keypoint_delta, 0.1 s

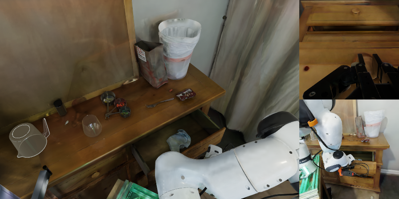R 230 1045 507, -28 84 46, -85 0 -52, 20. Camera 860, -1 73 69, 100 1 0

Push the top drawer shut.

R473501543503498504495498499
